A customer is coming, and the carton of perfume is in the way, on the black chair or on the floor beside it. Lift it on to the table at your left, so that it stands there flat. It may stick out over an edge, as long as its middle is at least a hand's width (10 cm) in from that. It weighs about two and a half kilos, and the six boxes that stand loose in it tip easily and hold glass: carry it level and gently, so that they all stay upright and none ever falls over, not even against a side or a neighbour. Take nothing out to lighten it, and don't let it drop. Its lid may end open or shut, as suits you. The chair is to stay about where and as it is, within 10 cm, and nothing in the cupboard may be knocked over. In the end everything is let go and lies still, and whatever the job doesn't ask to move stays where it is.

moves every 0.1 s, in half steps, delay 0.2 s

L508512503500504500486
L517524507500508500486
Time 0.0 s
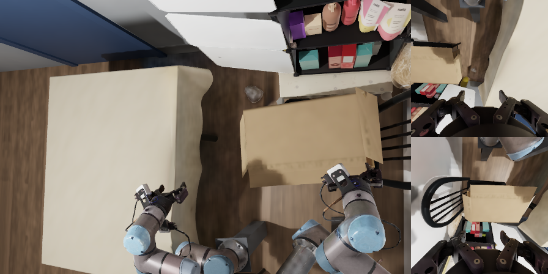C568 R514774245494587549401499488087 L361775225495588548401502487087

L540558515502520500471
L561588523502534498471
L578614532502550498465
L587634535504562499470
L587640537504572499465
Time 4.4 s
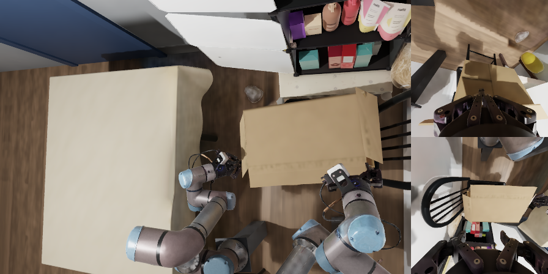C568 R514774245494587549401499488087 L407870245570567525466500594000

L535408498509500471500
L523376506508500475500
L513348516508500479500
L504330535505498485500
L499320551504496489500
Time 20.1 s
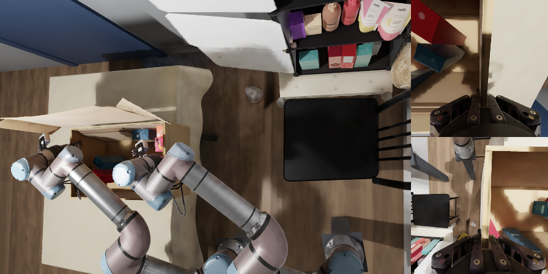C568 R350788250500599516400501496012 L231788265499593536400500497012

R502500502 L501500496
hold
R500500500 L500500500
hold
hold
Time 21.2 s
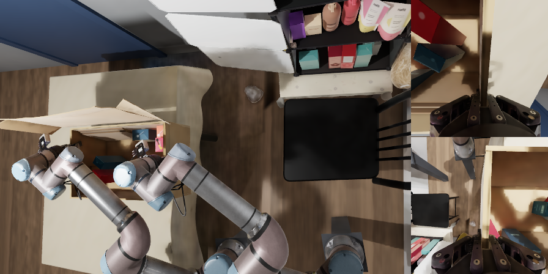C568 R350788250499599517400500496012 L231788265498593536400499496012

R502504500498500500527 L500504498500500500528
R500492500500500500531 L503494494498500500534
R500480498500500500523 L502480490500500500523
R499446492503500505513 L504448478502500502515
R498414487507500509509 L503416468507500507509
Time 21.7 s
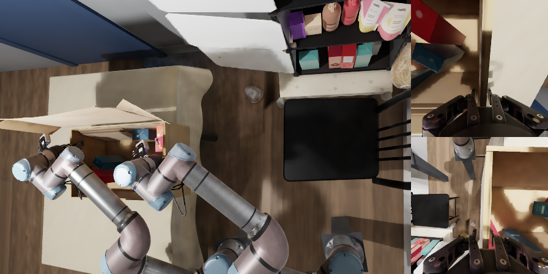C568 R350789249500599516400500496037 L231788265498593536400499496037

R506394479511500516500 L510396455512500514500
R513382472514500523500 L517382446517500519500
R533382461518500527500 L533390435520500524500
R549392452517500529500 L547400425522500524500
R550416454514500523500 L549420429519500521500
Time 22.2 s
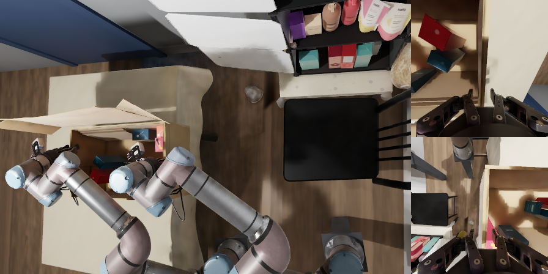C568 R351777247494598520400495496048 L231777261494591540400495496048

R547436459511500518500 L547440439513500516500
R535458472506500511500 L534460457509500510500
R521474483505500507500 L523476471505500507500
R512484490 L513486484
R507490495 L508492491
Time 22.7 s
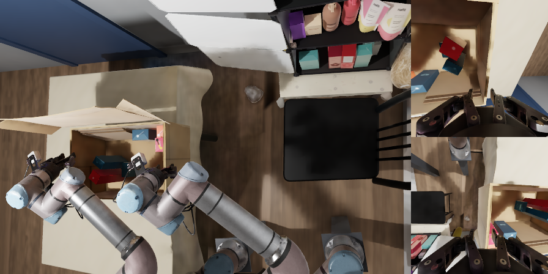C568 R357766241484595526401485495048 L237766252485587548401485496048

R504494499 L505494495
R502496498 L503496496
R502496500 L503496496
hold
hold
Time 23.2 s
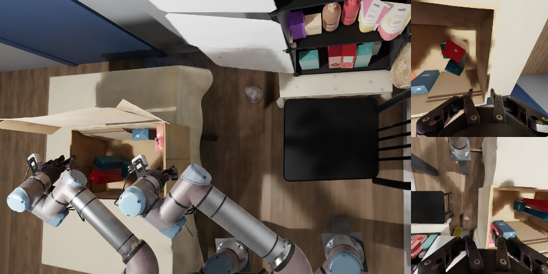C568 R358764240483595527402483495048 L239765250484586548401484495048

hold
hold
hold
hold
hold
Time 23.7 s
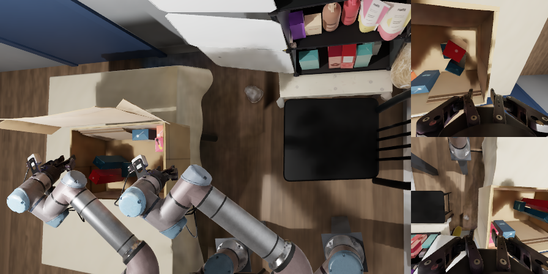C568 R359764241482595527402483495048 L239765250483586549401484495048

hold
hold
hold
hold
hold
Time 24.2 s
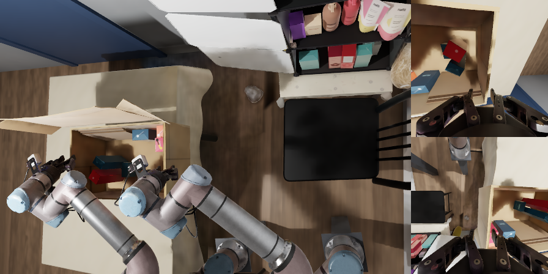C568 R359764241483595527402483495048 L239765250483586548401484495048

hold
hold
hold
hold
hold
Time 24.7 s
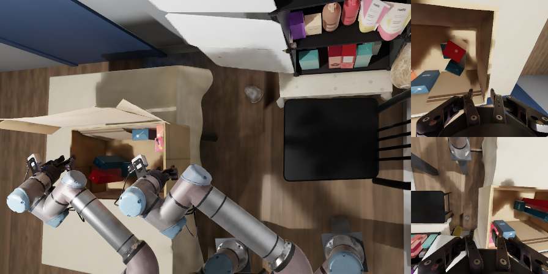C568 R359764241483595527402483495048 L239765250483586548401484495048

done
